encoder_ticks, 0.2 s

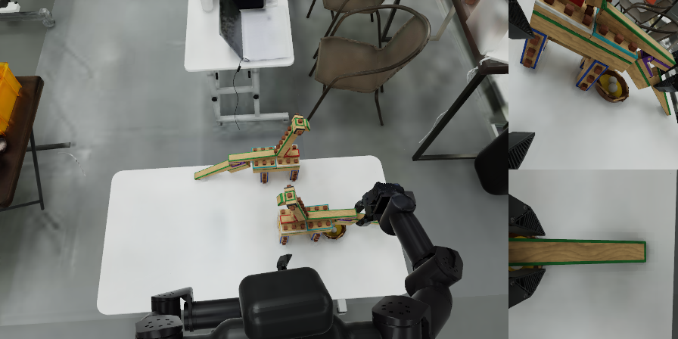R joints -35 -42 44 -58 -155 1 -67, 455 -382 91, 0 17 -98, -100 -2 0, 40. L joints -25 19 -90 -104 22 51 43, 284 -117 107, 66 -38 -65, -75 -40 -53, 102. Camera 7 38 1464, 45 -2 -89, -7 -100 -1
1645,1567,2543,1392,280,2057,1285,40,1765,2261,1020,867,2299,2633,2532,102

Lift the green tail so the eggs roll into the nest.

1646,1566,2543,1390,280,2061,1285,47,1765,2261,1020,867,2299,2633,2532,101
